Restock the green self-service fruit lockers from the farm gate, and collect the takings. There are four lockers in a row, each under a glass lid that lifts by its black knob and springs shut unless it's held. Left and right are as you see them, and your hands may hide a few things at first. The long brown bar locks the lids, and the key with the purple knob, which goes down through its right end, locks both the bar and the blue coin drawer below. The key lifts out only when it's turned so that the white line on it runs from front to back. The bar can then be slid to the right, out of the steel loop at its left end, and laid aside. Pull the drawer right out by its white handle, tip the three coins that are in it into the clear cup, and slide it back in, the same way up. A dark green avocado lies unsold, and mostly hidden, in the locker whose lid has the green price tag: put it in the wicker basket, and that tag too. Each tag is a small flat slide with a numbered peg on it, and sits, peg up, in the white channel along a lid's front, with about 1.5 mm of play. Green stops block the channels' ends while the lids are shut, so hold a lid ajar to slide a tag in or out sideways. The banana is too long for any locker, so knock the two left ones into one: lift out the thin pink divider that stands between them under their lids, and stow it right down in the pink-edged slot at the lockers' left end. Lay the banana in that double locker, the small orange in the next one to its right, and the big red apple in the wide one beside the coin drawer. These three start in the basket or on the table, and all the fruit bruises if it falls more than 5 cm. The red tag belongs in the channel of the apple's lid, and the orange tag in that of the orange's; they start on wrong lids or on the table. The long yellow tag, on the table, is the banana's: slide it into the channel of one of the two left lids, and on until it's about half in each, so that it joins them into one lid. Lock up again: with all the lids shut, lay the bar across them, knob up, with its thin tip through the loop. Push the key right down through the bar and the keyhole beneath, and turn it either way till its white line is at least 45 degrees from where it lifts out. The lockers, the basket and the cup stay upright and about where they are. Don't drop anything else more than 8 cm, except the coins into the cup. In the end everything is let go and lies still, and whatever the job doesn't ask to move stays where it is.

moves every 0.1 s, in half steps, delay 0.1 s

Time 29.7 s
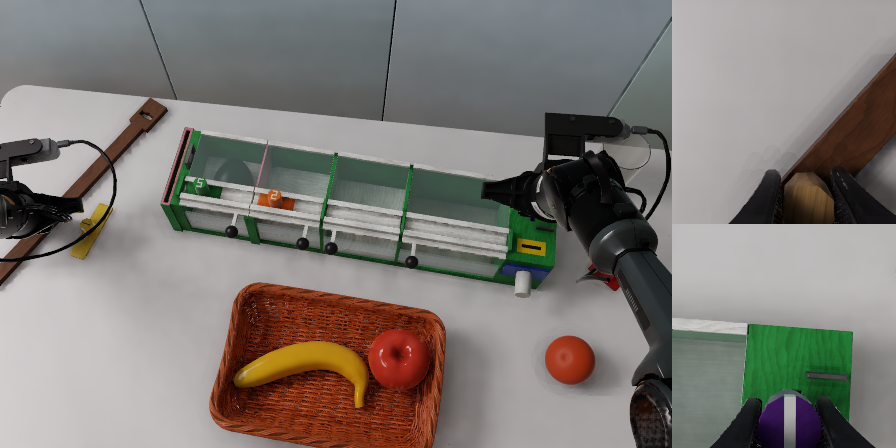C566 R565701352508589544599496489022 L390731356494594534598499519018

hold
R502500500
R504500500
R508498499502502502490
R512498499
R514500498
R512500499
R510502497
R506502497
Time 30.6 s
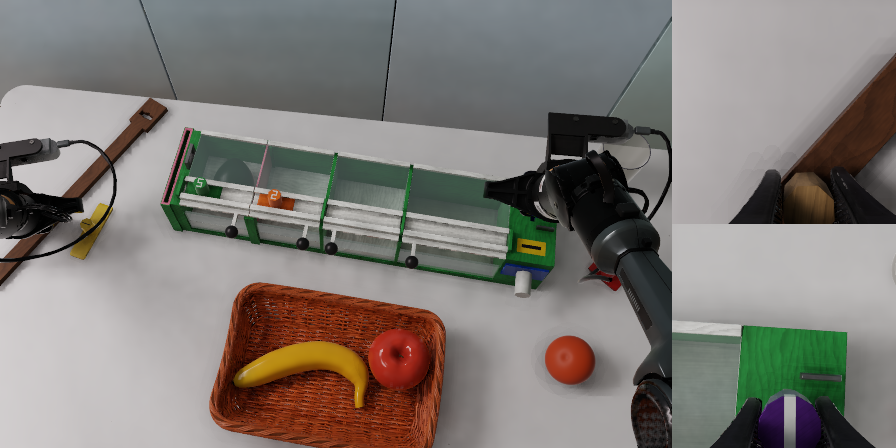C566 R566701352508589544599496489022 L390731356494594534598499519018

R504504498
R504502498
R504504496
R504504496
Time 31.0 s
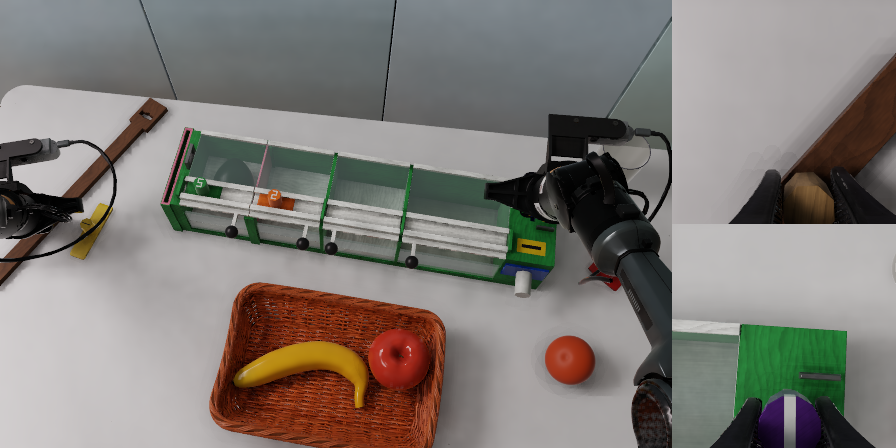C566 R566701352508589544599497489022 L390731356494594534598499519018

R504504496
R503504494
R503506494
R503508492
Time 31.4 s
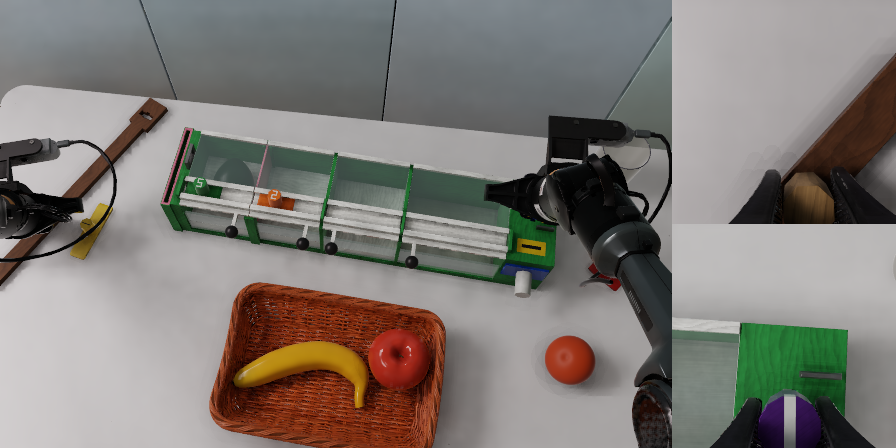C566 R566701352508589545599497489022 L390731356494594534598499519018

R503508492
R503510492
R503512490
R503512490
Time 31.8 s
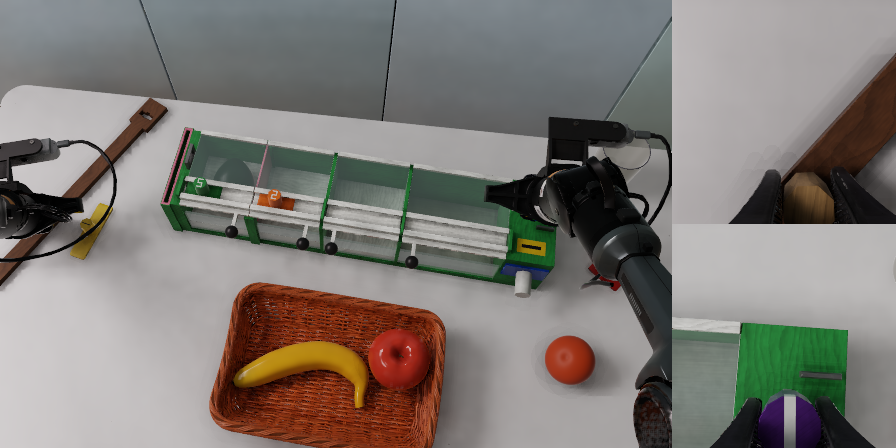C566 R566701352508589546599497489022 L390731356494594534598499519018

R503514490
R503516488498496500490
R503516490498484500490
R503510494500474500490
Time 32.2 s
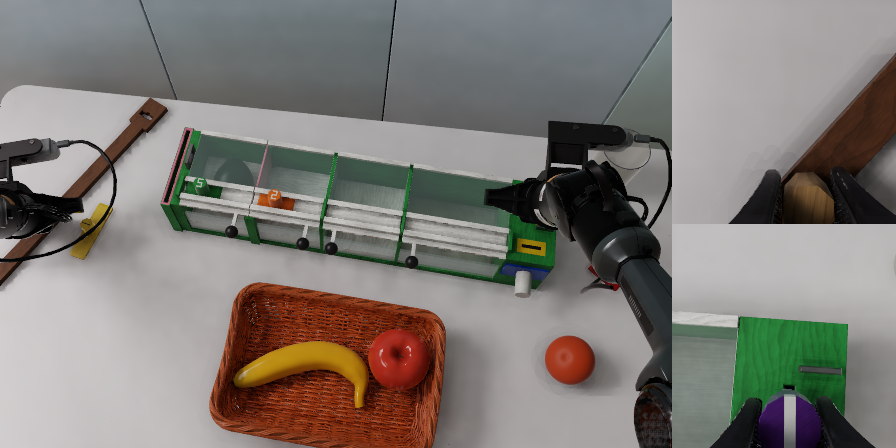C566 R566703351508589545599496490022 L390731356494594534598499519018

R500508498500462500490
R500504498500456502490
R498502498500452502490
R498500498500450500490
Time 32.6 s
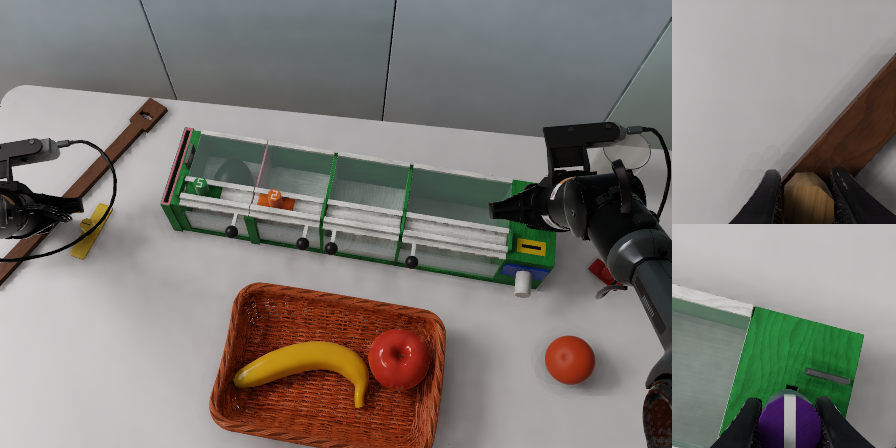C566 R566704351497589545599497514022 L390731356494594534598499519018

R496500500500450500490
R498500500500450500490
R496502500500450500490
R496504498500450502490
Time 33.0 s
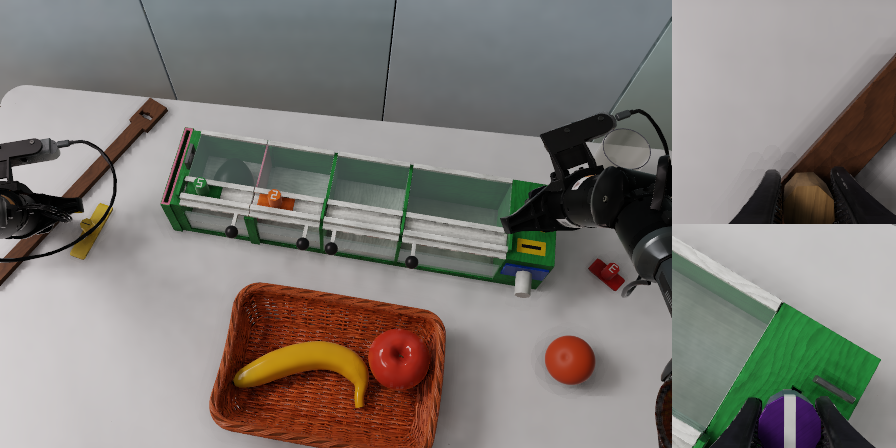C566 R566704351486589542592496538022 L390731356494594534598499519018

R496504498500452502490
R494504499500454502490
R494502499500464502490
R494502499500472502490
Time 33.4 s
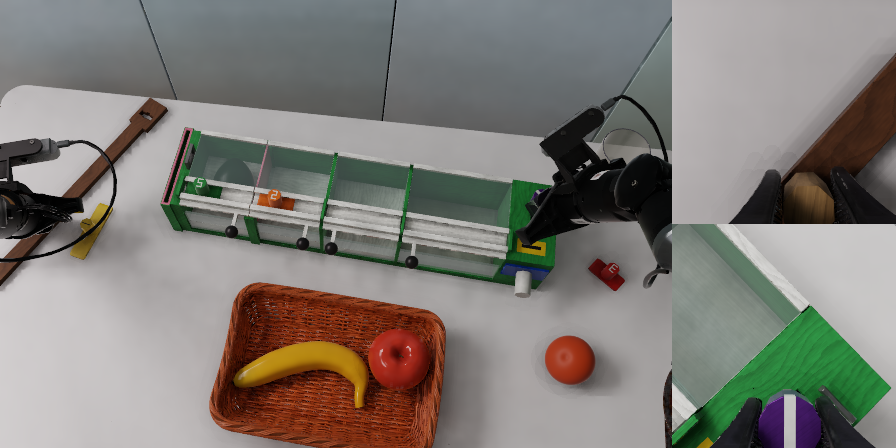C566 R566704351474589537578496563022 L390731356494594534598499519018

R494502499498486504490
R496502498498494504490
R496500498
R494500499
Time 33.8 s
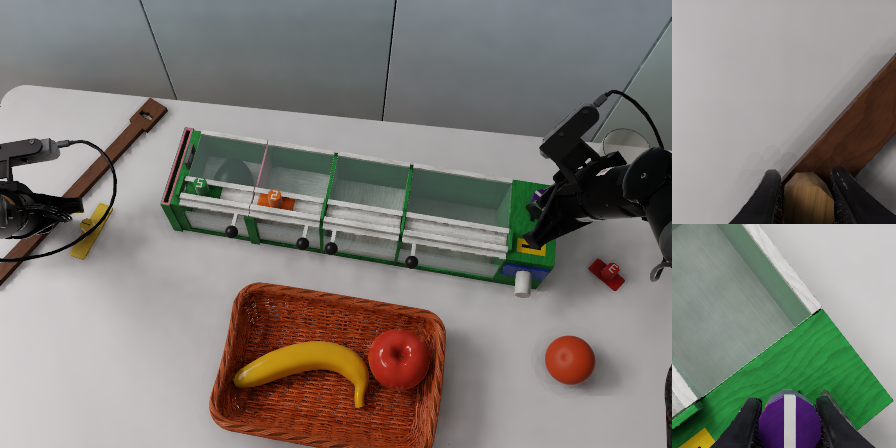C566 R566705351472590535573496568022 L390731356494594534598499519018

R494500499
R496500498
R496500500
R496500500
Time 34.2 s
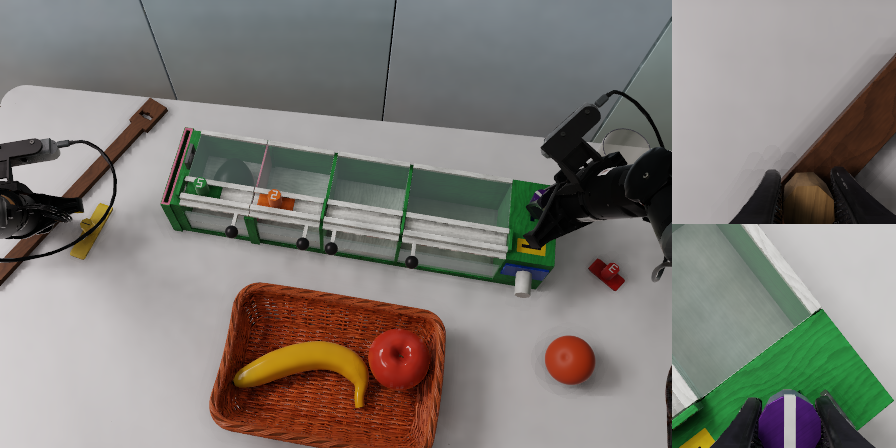C566 R566705351471589535574497568022 L390731356494594534598499519018

R496500500
R496500500
R496500500
R496500500
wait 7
R498500500500500500516 L500500500502500500515
R498500500500500500516 L500500500502500500515
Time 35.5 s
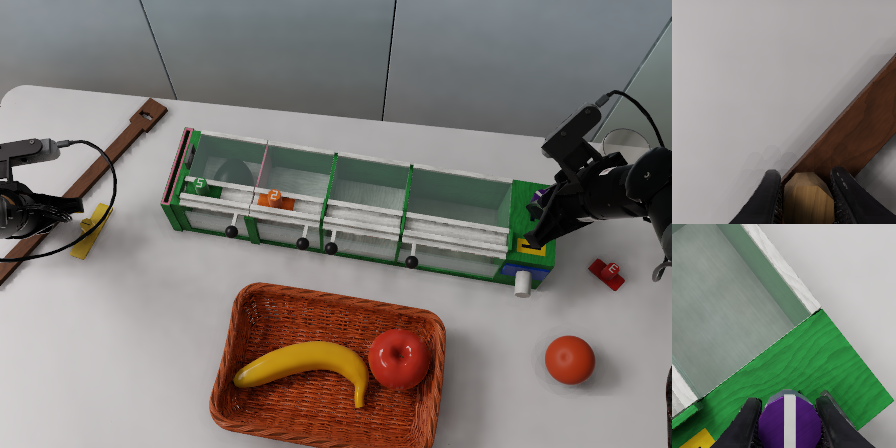C566 R566705351471589535574498568024 L391731356494594534598499519019

R500500500500500500511 L500500500502500500511
R512502499
R516502500 L498498504
R516502500 L498496504
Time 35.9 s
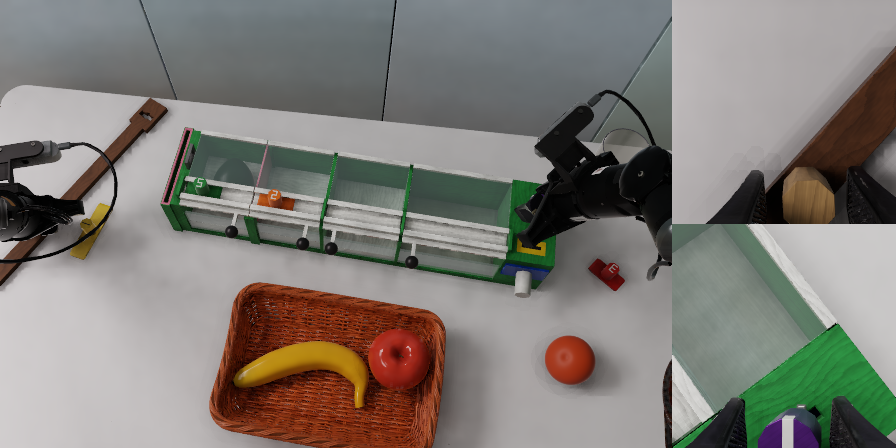C566 R563704351469589534573499568036 L391731356494594533598499519031

R512502499 L498496504
R510502499 L500482502
R508500499 L502466498
R508490499 L521446487504504502505
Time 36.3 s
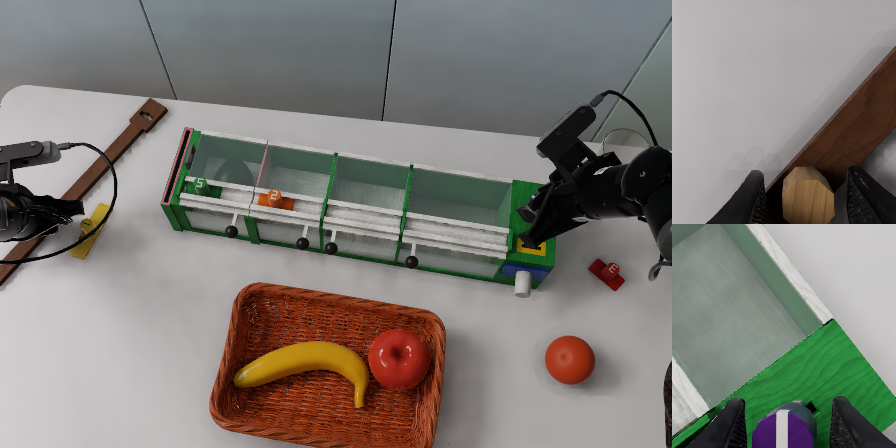C566 R564705351470589534573499568036 L391730356495594534598499519031

R508478497 L538434477506506501505
R506472497 L546438476506508499500
R501450494 L557448473508510499500
R499432492500502504500 L567456468510514501500
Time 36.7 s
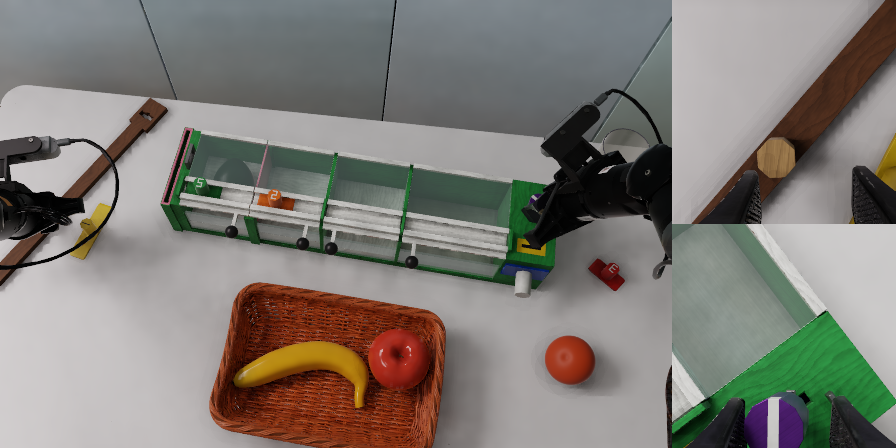C566 R566703351470590533573499568036 L395721353495593538599499516035

R497420490 L576458465512516501500
R497434492 L560466477512512501500
R481442492498502504500 L558464481514512500500
R465444492497504506500 L564462478516512500500
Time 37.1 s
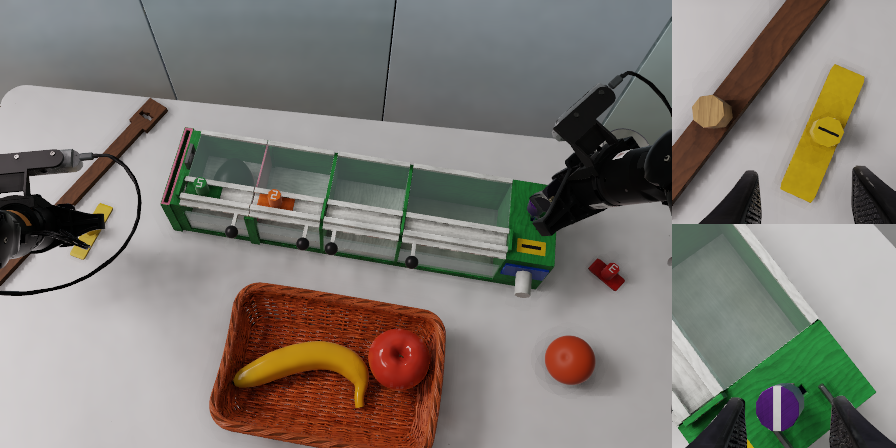C566 R566693350470589534574500568036 L405716347498591542600498509035

R457440491495506509500 L573458473516514500500
R431452496497504508500 L573460473516514498500
R415468498497502508500 L569460474516514498500
R409480501497502508500 L566462476516514498500
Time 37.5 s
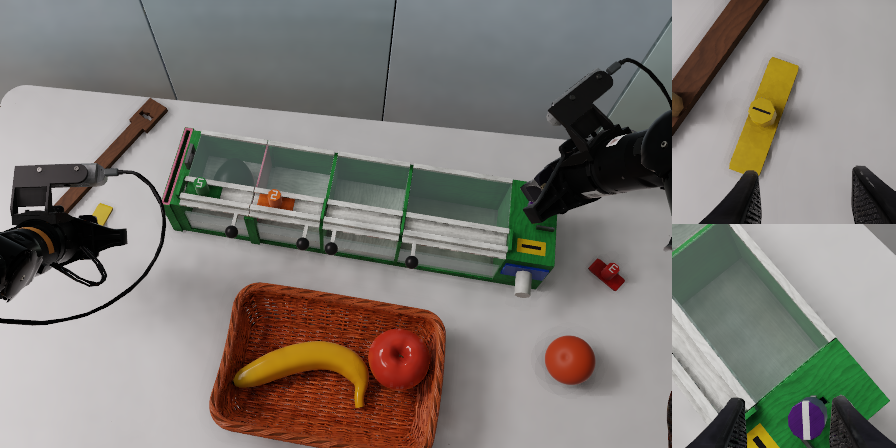C566 R557687350467589532576505565036 L417710341501587549600498502035

R408488503497504508500 L566462476514514500500
R408492507497504506500 L569462474514514500500
R404498509499504506500 L569462472514512500500
R433500510 L544474479510508501500
